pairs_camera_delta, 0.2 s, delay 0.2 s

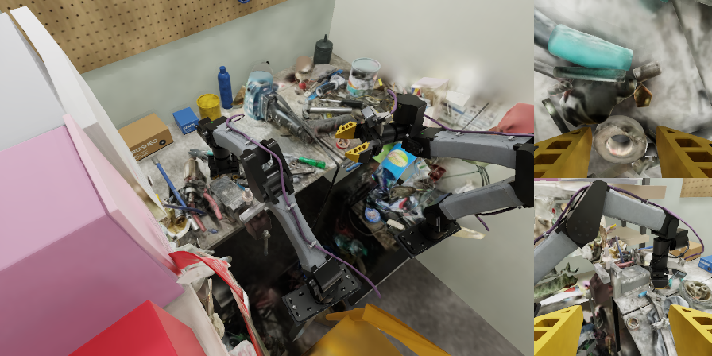R 216 -95 779, -97 23 -5, -21 -78 58, 65. L -147 -6 1004, -2 55 83, 99 -9 8, 46. Camera 827, 0 -58 -81

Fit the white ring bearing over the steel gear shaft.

R: position x=+0 y=+0 z=+0 rotation rx=+0.0 ry=+0.1 rz=+0.0 grip=+1 | L: position x=-1 y=-3 z=-1 rotation rx=+0.3 ry=+0.0 rz=+0.0 grip=-14
